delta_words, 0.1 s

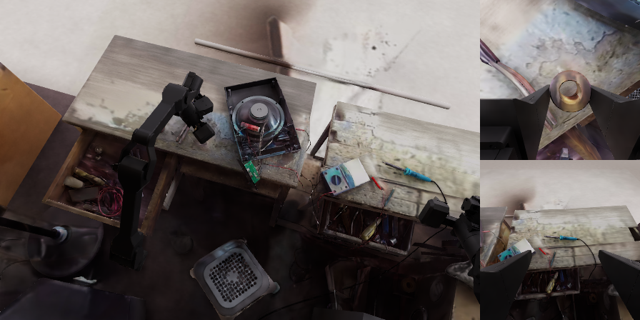R 535 762 211, 24 62 75, 95 1 -32, 86. L -150 995 570, 17 98 10, 59 -2 -81, 42. Camera 1062, 0 91 41, 100 0 0

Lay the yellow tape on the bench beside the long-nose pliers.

R right 0 tipaway 0 L right 15 down 29 away 16 ccw 2 close 6
